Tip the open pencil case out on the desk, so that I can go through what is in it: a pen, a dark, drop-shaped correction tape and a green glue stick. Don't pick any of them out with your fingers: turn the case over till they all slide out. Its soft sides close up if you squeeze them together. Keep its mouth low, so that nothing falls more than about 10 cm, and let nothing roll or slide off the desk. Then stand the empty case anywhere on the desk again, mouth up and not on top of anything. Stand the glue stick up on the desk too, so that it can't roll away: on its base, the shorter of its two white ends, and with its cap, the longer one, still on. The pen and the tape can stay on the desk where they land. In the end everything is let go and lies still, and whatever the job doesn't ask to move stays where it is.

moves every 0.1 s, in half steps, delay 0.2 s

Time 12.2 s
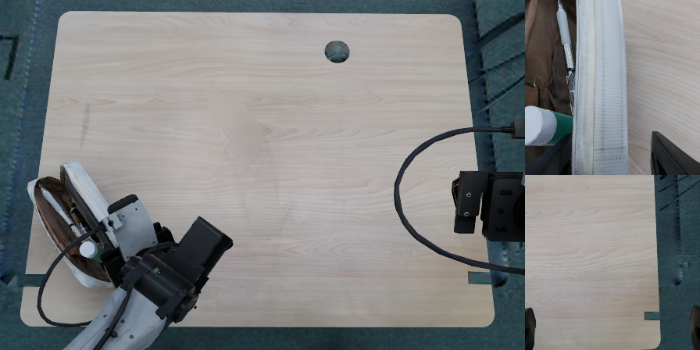C575 R569640283504588547600497497099 L444695276444568547579527556038

L500500500500500500488
L500500500500500500489
L500500500500500500489
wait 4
L504488506
L509474509498498498490
L519456517497496492490
L530442526497494486490
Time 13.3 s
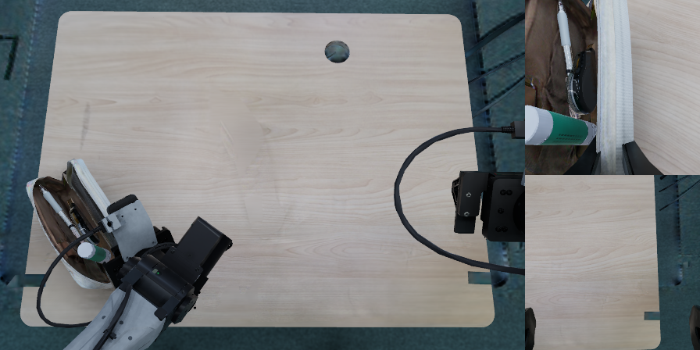C575 R569640283504588547600497497099 L444694275444569546579527555012

L541434533498490478490
L545436531496488472490
L550438528493482464490
L554440524489478459490
L562442523488474451490
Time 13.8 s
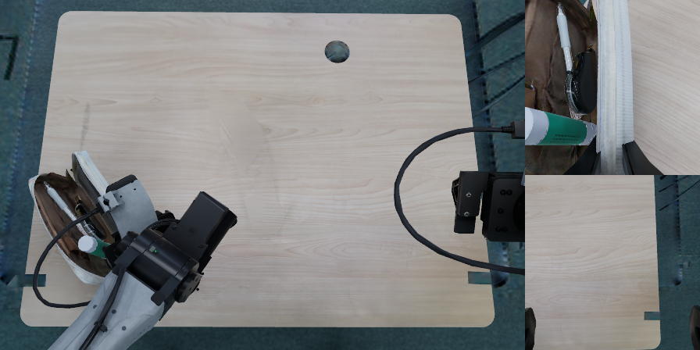C575 R569640283504588547600497497099 L449684278449577539579523557012

L568444523487470443490
L572446522487466437490
L576448522485464433490
L580454526482460429490
L582458527480460427490
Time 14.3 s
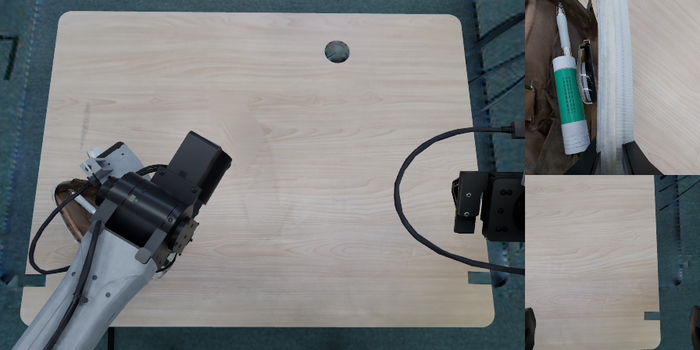C575 R569640283504588547600497497099 L459671282470592524573506568012

L583468531476458424490
L581474532472458424490
L577490538466458424490
L573500540460458425490
L564510545458460425490
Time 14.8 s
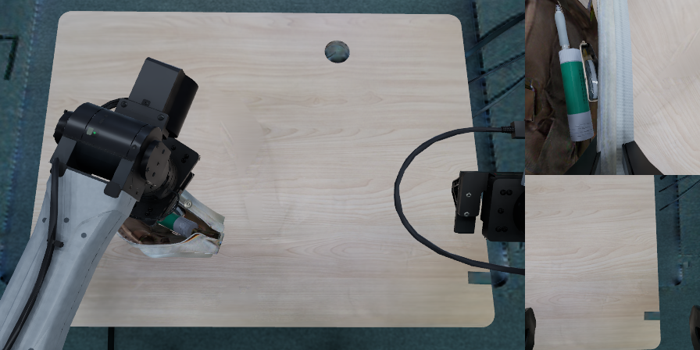C575 R569640283504588547600497497099 L470665290510599507548489587012

L554512548458462425490
L548510548462466425490
L546508548466470426490
L548506546472478428490
L548502546480484431490
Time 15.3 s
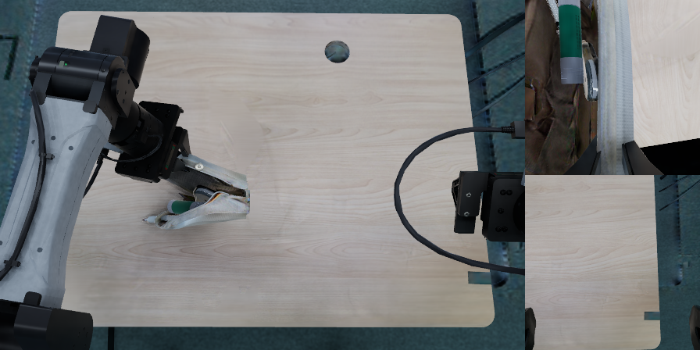C575 R569640283504588547600497497099 L473672300546588490523499597012

L550494542488490431490
L547484540497494432490
L549486534499498432490
L548490528501500434490
L550492524503502434490
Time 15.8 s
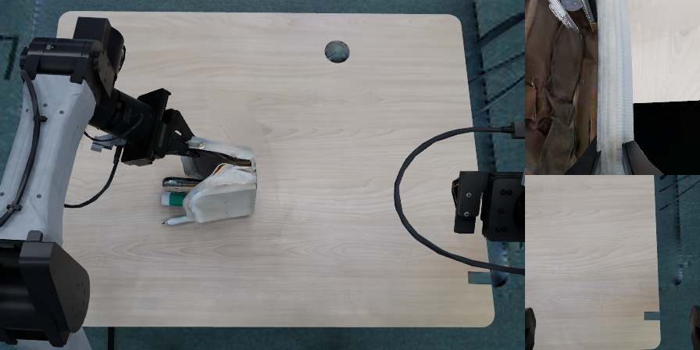C575 R569640283504588547600497497099 L477676306572568487516502599012

L550496520503502436490
L550494518501500438490
L547492516499498440490
L545484514500498444490
L547478512500498446490
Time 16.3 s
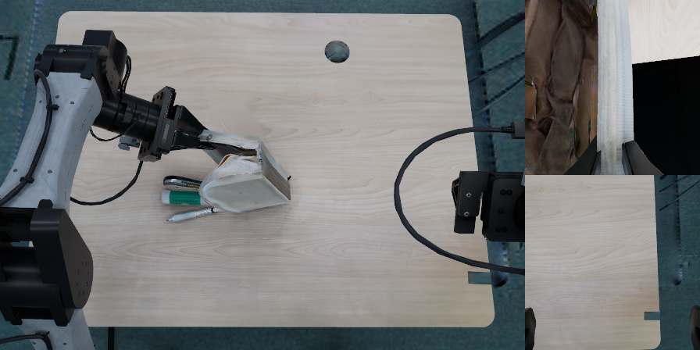C575 R569640283504588547600497497099 L483678309588546487518493598012

L543470511500498454490
L539468509499496458490
L535472507497496466490
L528480504494498472490
L522482502492498477490
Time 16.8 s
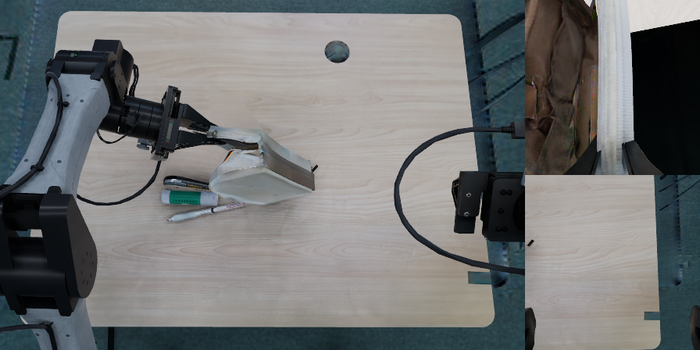C575 R569640283504588547600497497099 L487676311595530489516487598012

L520484504494498478490
L521484506492498481490
L520486504492498481490
L518486505493498485490
L513482507497498486490
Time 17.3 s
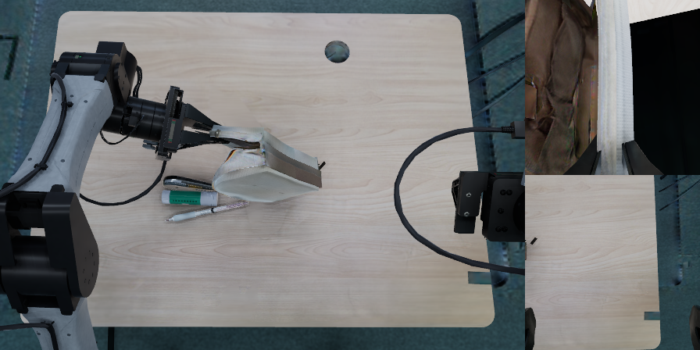C575 R569640283504588547600497497099 L488676311596527488516487598012

L507482507499496490490
L502486506502498494490
L500492504
L500496502
hold
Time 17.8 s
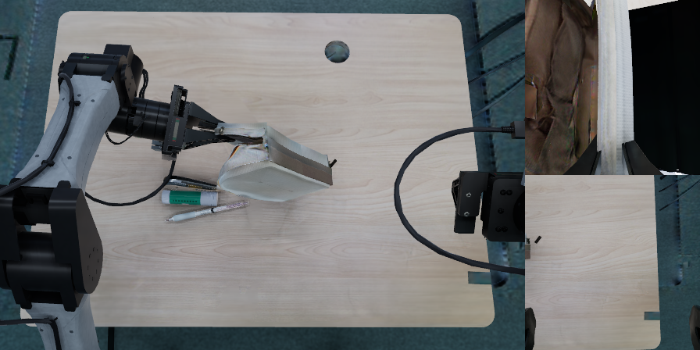C575 R569640283504588547600497497099 L490674311597520489514488598012

hold
hold
L500488504520502496490
L503474508542504493490
L505464514563508489490
L505452514579510488490
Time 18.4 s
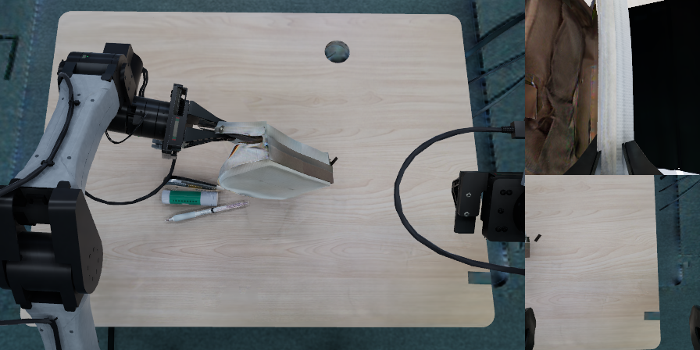C575 R569640283504588547600497497099 L490674312597520489514483598012

L505450516593514488490
L507452513600516490490
L507458513606518492490
L507468513606518496490
L505478514606520498490
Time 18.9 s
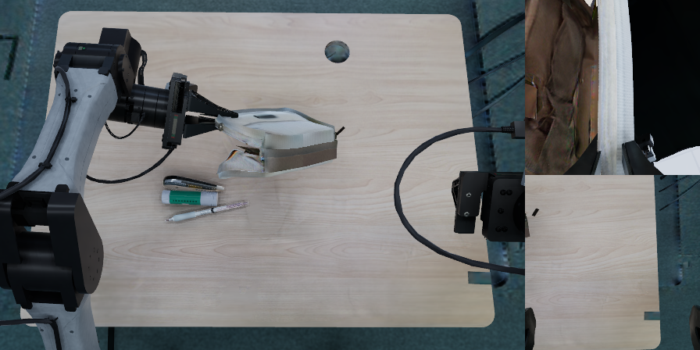C575 R569640283504588547600497497099 L491669316598519491519439577012

L505484514606520501490
L505492516607522505490
L505504514605522510490
L503508516605524514490
L503514518606526516490
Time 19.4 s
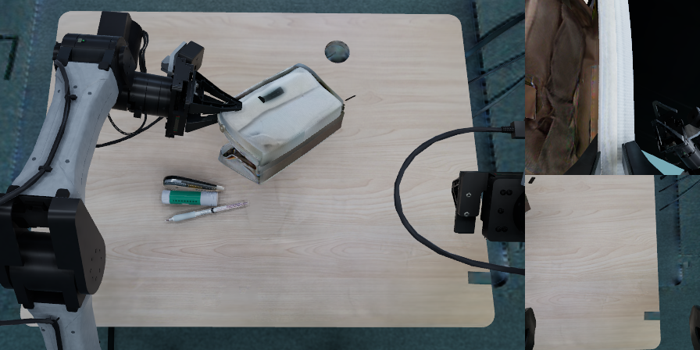C575 R569640283504588547600497497099 L492667319597523491524406526012

L502516522606528516490
L502522524606530518490
L502532526604532520490
L502542526600534522490
L502546528598536522490
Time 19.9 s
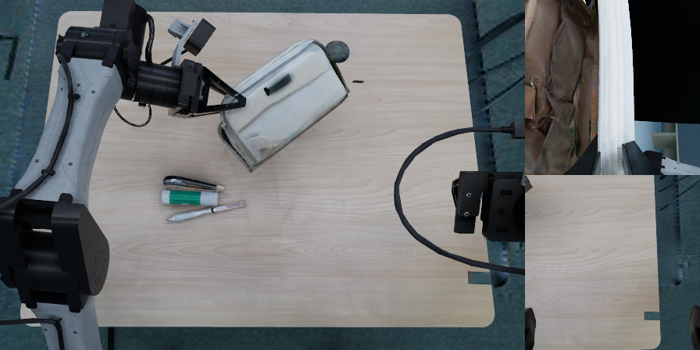C575 R569640283504588547600497497099 L493669323594535493530412464012

L500548530598538524490
L498548530598540526490
L499548532598542526490
L499550532597544528490
L499552532595546529490
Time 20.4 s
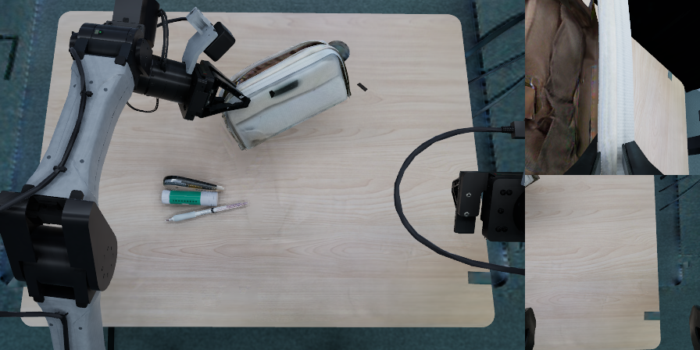C575 R569640283504588547600497497099 L495676327587549496524449418012

L499556532591548531490
L497556534589550533490
L497558534583548531490
L495558533575546530490
L492556525556534524490
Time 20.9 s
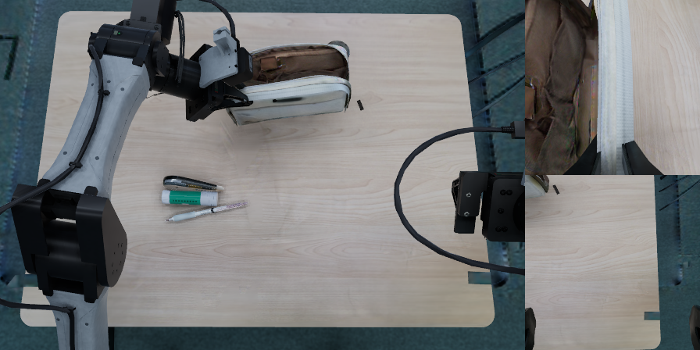C575 R569640283504588547600497497099 L496683331579561500504494400012

L491556519542526519490
L491552511525516514490
L490556501513508511490
L492548499505504510490
L492538497501502508490
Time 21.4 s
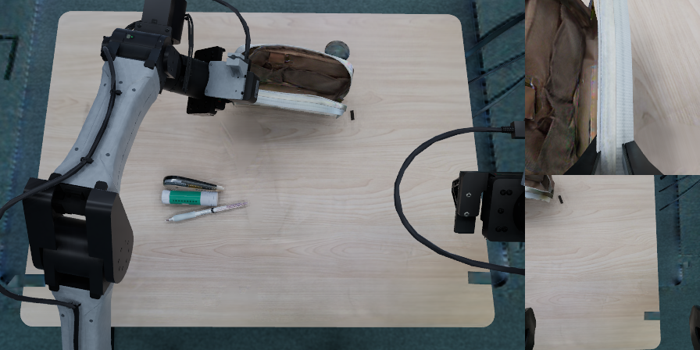C575 R569640283504588547600497497099 L496691336574567505485524404012

L494526498503502508490
L494522498502502506490
L494524498502502506540
L494522496502502506540
L494522496500502506540
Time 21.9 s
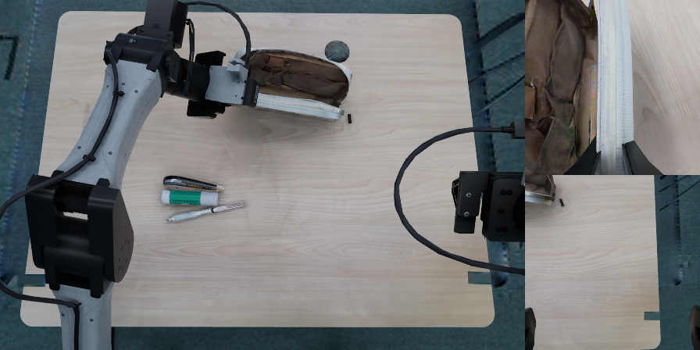C575 R569640283504588547600497497099 L496693335574567505484525404025

L496518496500500506515
L496512500500500506507
L496508500
L498502500
hold
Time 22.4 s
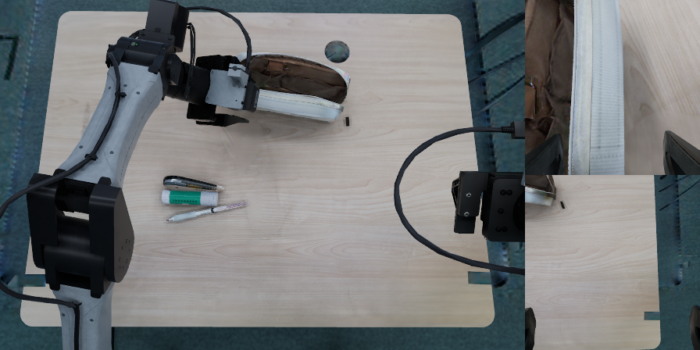C575 R569640283504588547600497497099 L495695335572569505483525405065

hold
hold
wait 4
L500498504
L500496504
L500496502
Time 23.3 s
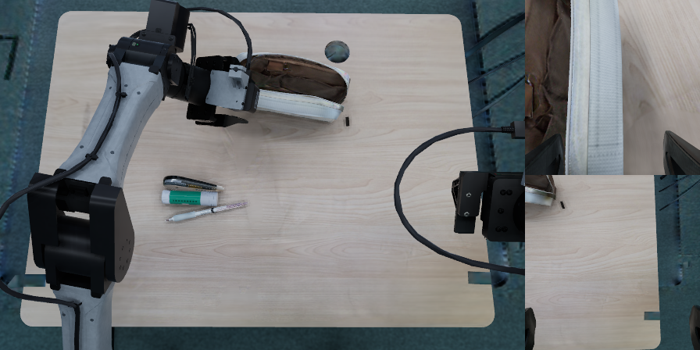C575 R569640283504588547600497497099 L495696335572570505482525405065

hold
hold
L492474497
L483452491
L475426492
L469406492508500499500
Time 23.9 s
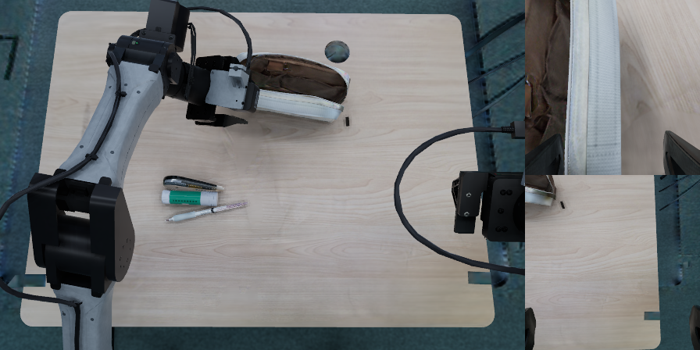C575 R569640283504588547600497497099 L495695334571570503482523404065

L463398489510496505500
L457394483511494513500
L453416464509488533486
L450442450508484552486
L444480432501478568494
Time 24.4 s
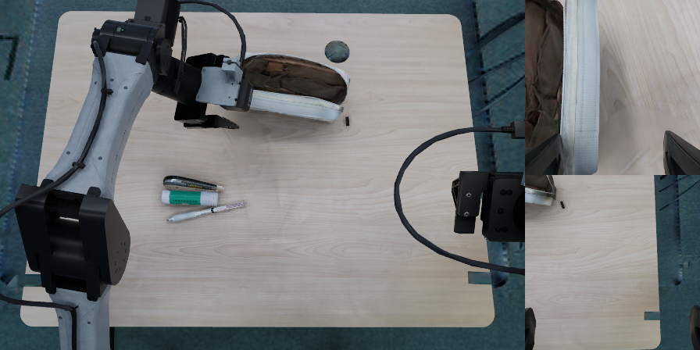C575 R569640283504588547600497497099 L491686329567574498482515403062

L445514414492476579500
L440540408491474585500
L431550411493474591500
L423546418501476590500
L420540424505480588500
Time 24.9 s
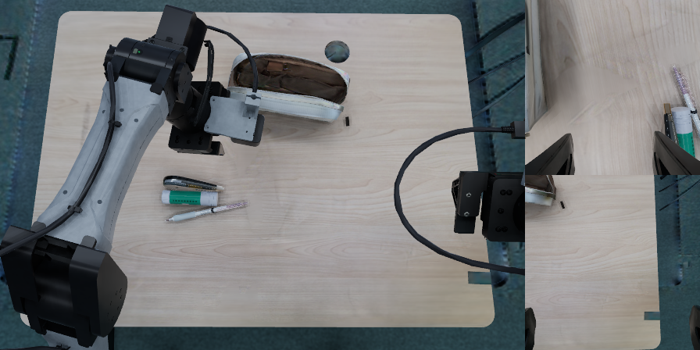C575 R569640283504588547600497497099 L484688311525597497485501401052

L423528436510484577500
L428518448514486569500
L443500468516490547500
L459484489516490529500
L470474500515492515500
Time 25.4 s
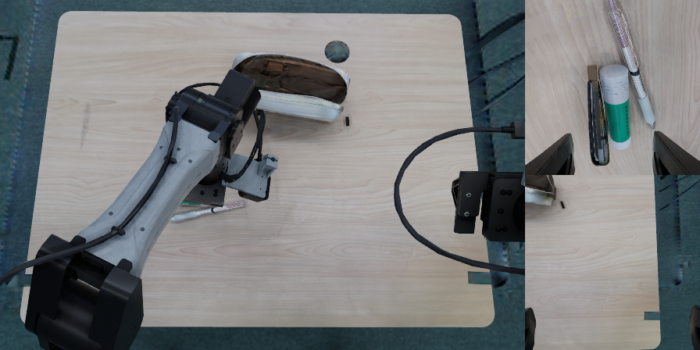C575 R569640283504588547600497497099 L475699297479598495490492401052

L478474502513494507500
L484476499510496505500
L486478497508496503500
L488482497506496502500
L492492497
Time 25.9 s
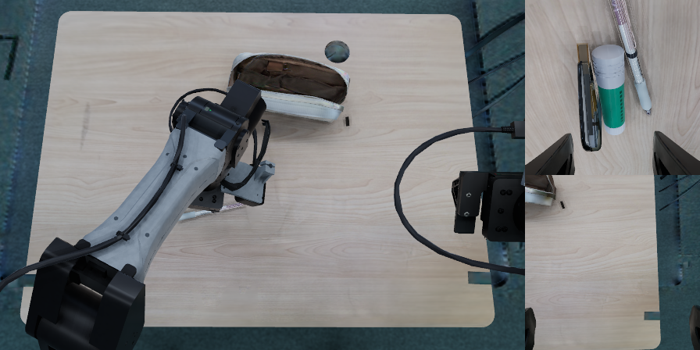C575 R569640283504588547600497497099 L473697297474597499492497400052

L496500498
L496504498
hold
hold
hold
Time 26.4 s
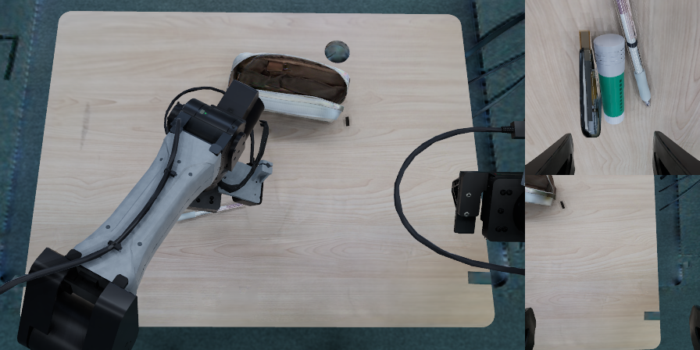C575 R569640283504588547600497497099 L472696297473596500493498400052

hold
L493516493502496500483
L487532483504492500483
L478546480504492500492
L472550480504494498500
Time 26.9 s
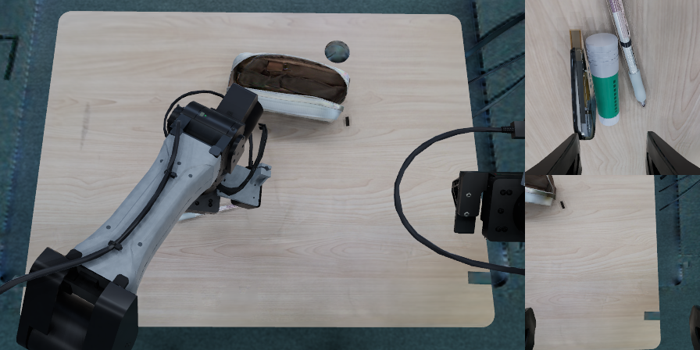C575 R569640283504588547600497497099 L471699295473596499494497400035

L473544488
L473538494
L484524505
L491512513
L496504524
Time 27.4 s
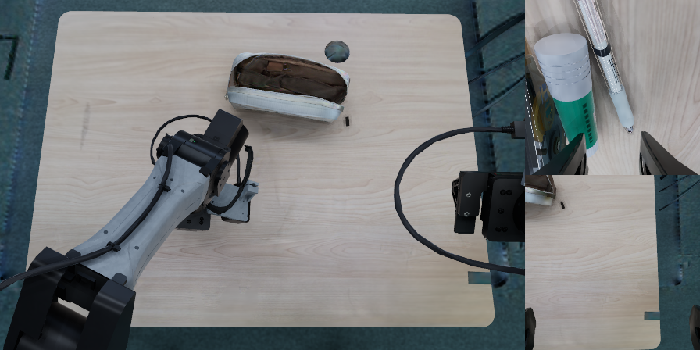C575 R569640283504588547600497497099 L466709291473596499498498400035

L499504532
L503506540
L510508543
L507514532
L504514522
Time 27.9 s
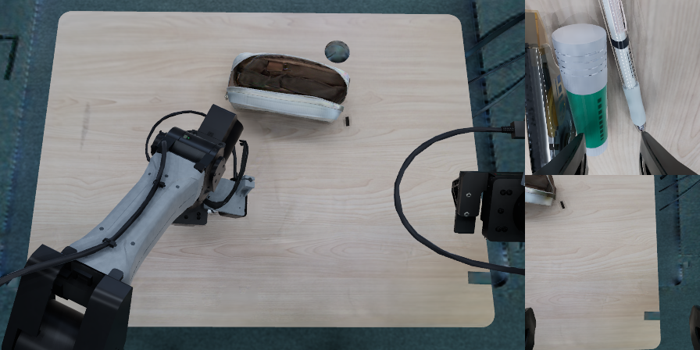C575 R569640283504588547600497497099 L466708295474597501499501400035

L501512518
L501510518
L501510518
L499508512
L499506508
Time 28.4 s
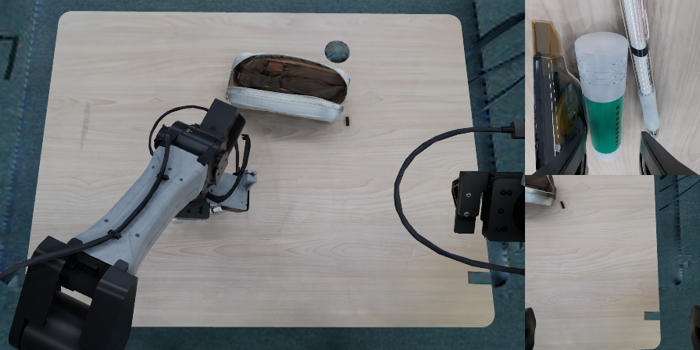C575 R569640283504588547600497497099 L466709296474597501498500400035

L500502504
hold
hold
hold
L502508500
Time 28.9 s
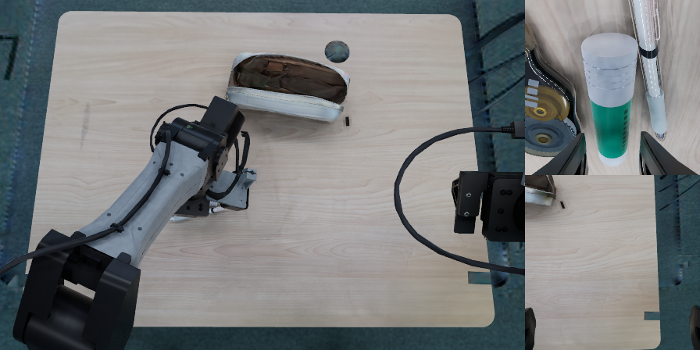C575 R569640283504588547600497497099 L466710297474597500497499400035

L504516500
L504522500
L504526496498500500500
L503526492
L503528488494500498500
L503526486494500500500
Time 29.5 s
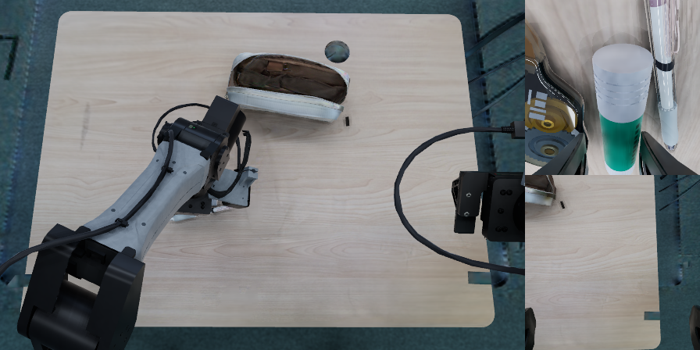C575 R569640283504588547600497497099 L467712299474597502497501400035

L503526484492500501500
L501526484492500501500
L503526484492500501500
L503526484492500501500
L503526484492500501500
L501524484494500500500
L501524484494500500500
L499524484492500501500
L499524482492498501500
L501524482492500501500
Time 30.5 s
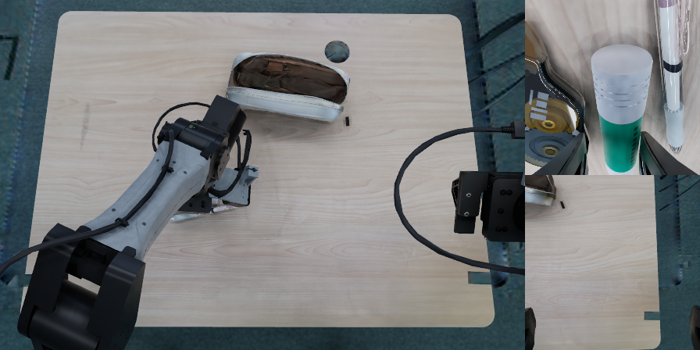C575 R569640283504588547600497497099 L467712299474597503497502400035

L501524482492500501500
L499524482492500501500
L501510482492498501493
L501494482492498501493
L502496480492498501500
L502498480494498498500
L503502486
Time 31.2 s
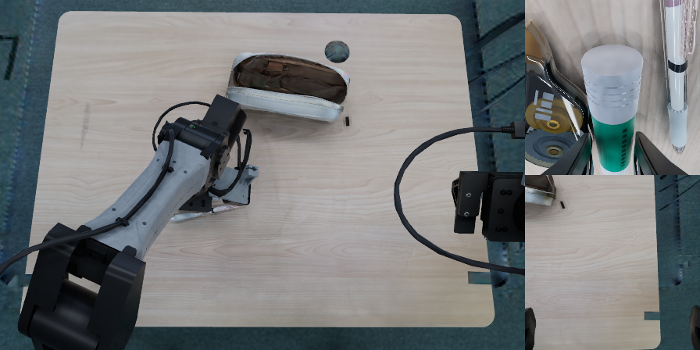C575 R569640283504588547600497497099 L467712299473596502497501400029

L505504488
L505508488
L505510488
L505510490
L505506490
